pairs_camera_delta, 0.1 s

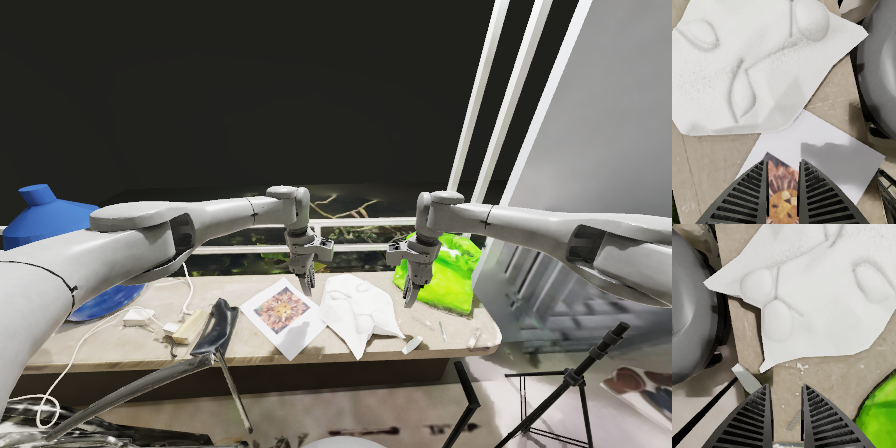R 230 245 745, -5 86 51, 13 -50 86, 29. L -88 220 785, 7 84 53, -19 54 -82, 30. Base. Camera 731, 0 -86 -50

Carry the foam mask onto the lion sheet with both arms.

R: position x=+0 y=+0 z=+0 grip=+1 | L: position x=+0 y=+0 z=+0 grip=+1 | base forward=+10 left=-2 turn_left=+0.4
